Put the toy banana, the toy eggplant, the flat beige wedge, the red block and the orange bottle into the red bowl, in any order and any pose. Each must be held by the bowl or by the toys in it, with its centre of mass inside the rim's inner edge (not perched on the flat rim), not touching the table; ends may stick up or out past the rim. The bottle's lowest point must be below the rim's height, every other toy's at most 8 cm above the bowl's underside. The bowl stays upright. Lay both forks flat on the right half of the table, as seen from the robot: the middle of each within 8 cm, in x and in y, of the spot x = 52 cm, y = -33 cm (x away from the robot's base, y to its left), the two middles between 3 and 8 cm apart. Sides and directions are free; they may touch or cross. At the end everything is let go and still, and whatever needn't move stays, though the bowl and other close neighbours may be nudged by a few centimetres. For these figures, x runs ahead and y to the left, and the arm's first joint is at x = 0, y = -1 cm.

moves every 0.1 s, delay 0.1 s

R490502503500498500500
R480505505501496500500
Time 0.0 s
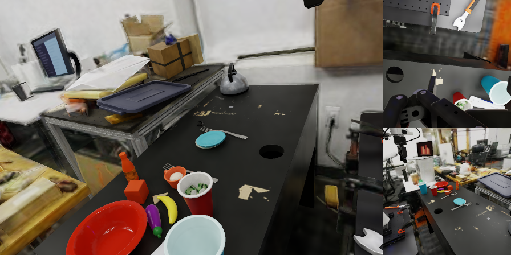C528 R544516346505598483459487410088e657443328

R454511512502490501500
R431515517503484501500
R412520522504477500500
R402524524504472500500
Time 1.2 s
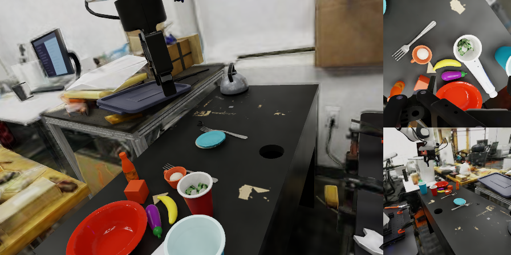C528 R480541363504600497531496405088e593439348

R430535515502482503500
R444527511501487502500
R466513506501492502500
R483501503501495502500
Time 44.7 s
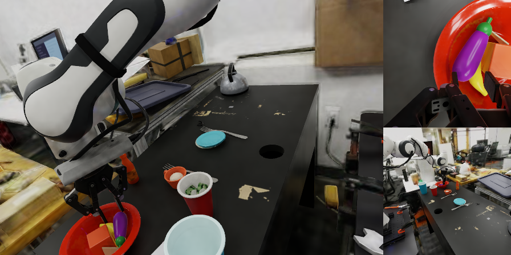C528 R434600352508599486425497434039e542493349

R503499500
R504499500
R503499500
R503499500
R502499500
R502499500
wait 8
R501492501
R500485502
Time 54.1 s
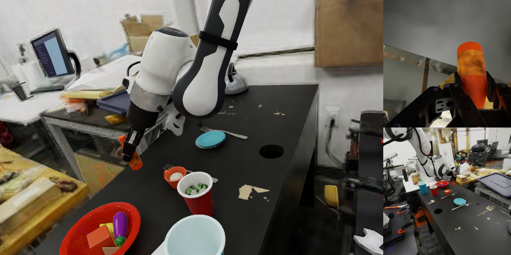C528 R439583389445584503495501400032e562468374

R483466433508469479490
R458491430509469480490
R437507432509471481490
R427527438509474484490
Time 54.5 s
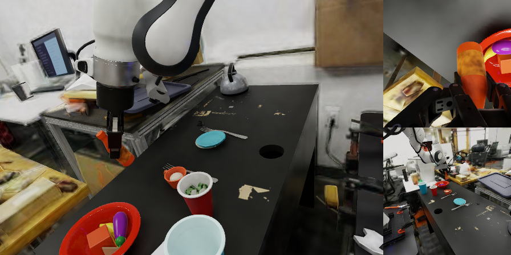C528 R439570369466594498528508404032e567462371

R424544441508477487490
R435563457505484491490
R448576470503491495490
R462572486501496498490
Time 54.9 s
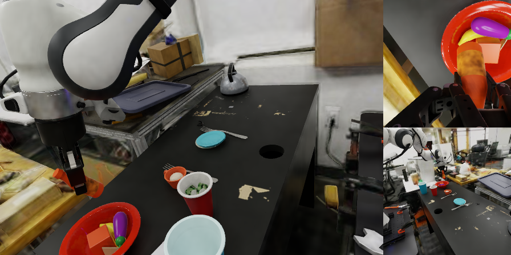C528 R424577349480598500551510414032e552477363

R472562496
R479544501
R481531502
R483521500
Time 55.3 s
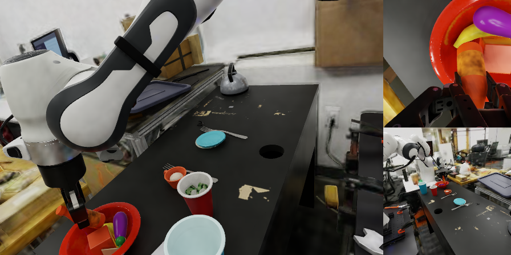C528 R420594346483599499553509416032e544491360

R484517499
R488512499
R492509499
R492507500501500502514
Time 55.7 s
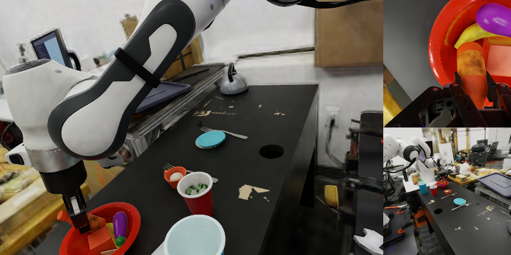C528 R419597346483599499553508416032e543494359

R492507500501501502513
R492507500501501502513
R492507500501501502507
R492507500
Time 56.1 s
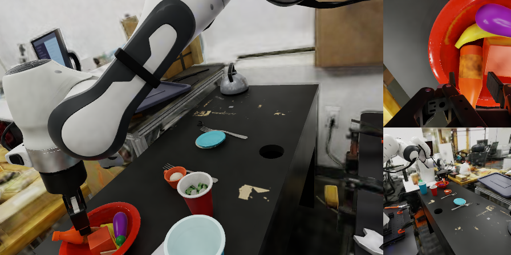C528 R419597346483599499553508416045e543494359

R492507500
R492506500
R493505499
R494504499
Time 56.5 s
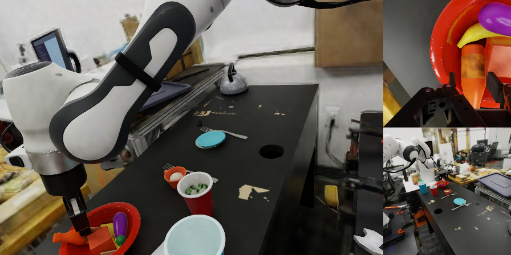C528 R418598346482598501554510416045e543495358

R496502499
R498501500
hold
hold
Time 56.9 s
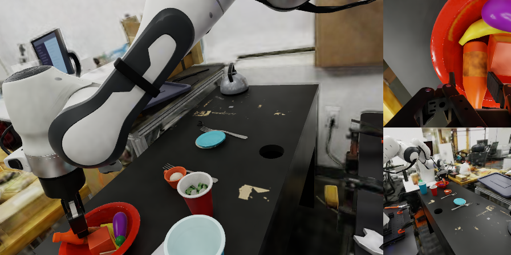C528 R417599346481598501553511416045e543496358

hold
hold
hold
hold
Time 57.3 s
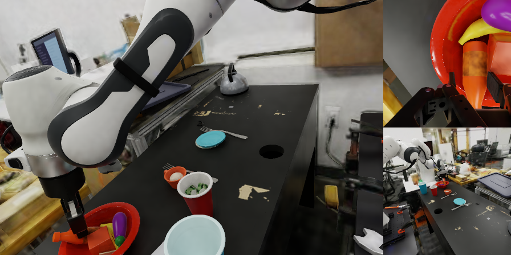C528 R417599346481598500552510415045e543496358

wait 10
R504493500
R506485501
R519471507500505499500
R532459513500510498500
R554456525500519496495
R572457535500526495495
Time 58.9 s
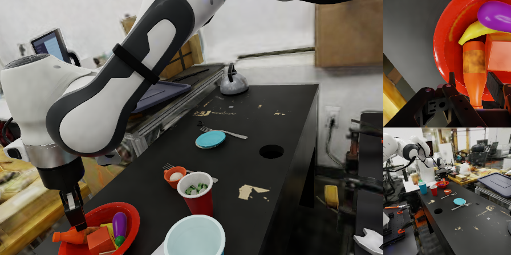C528 R419593348481598501547509412045e545490359

R587468543499533493500
R596478547499537492500
R599487548498540492500
R599492546498541493500
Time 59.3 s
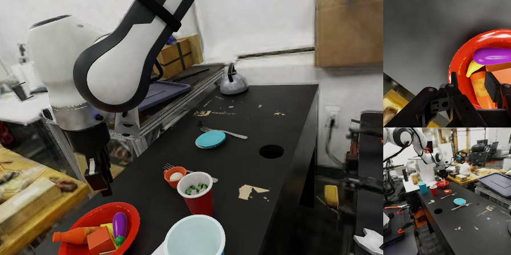C528 R438585360489599503516505401040e555472363

R592498546497541494500
R586503546497540495500
R582511543497537496500
R580517540497534497500
